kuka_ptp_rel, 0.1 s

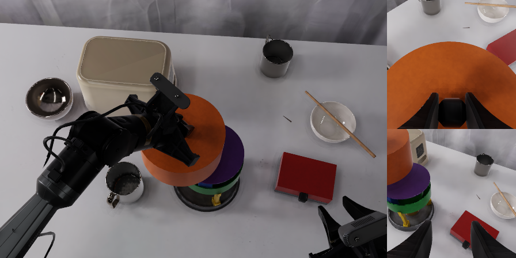R joints 15 36 -53 1 53 -4, 187 -212 335, 79 33 -52, 42 -91 7, 36. L joints -35 85 -86 -9 53 13, 335 50 309, 49 -45 -75, -68 -74 0, 24. Camera 5 6 981, 43 3 -90, 7 -100 0

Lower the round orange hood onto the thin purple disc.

R: GRIP(37.2)
L: PTP_REL {A1 -0.94, A2 1.03, A3 -0.86, A4 0.89, A5 0.02, A6 -1.44}
L: GRIP(0.0)
